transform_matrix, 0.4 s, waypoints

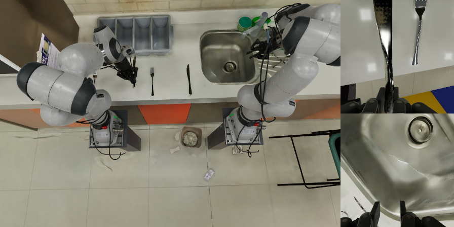R 383 -483 125, 1 62 -79, -57 -65 -51, 32. L 218 238 134, -35 -29 -89, 2 -95 30, 16. Camera -291 13 1241, 26 1 -96, -2 -100 -1
right matrix: 0.824 -0.566 0.006 0.383 -0.448 -0.646 0.619 -0.483 -0.346 -0.513 -0.786 0.125; gripper: 0.032
left matrix: 0.938 0.017 -0.346 0.218 -0.089 -0.954 -0.288 0.238 -0.335 0.301 -0.893 0.134; gripper: 0.016

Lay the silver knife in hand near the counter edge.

right matrix: 0.737 -0.676 0.000 0.385 -0.606 -0.661 0.443 -0.559 -0.299 -0.326 -0.897 0.109; gripper: 0.031
left matrix: 0.941 0.022 -0.337 0.206 0.012 -0.999 -0.031 0.281 -0.338 0.025 -0.941 0.078; gripper: 0.000
